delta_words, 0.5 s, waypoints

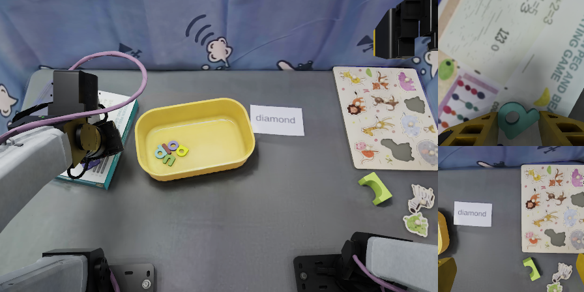R 290 315 313, -2 88 47, 100 0 4, 94. L -228 579 287, -15 90 42, 94 1 33, 31. Camera 625, 3 90 44, 100 -3 0

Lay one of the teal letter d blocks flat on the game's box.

R right 0 L up 4 away 4 tipaway 1 close 17
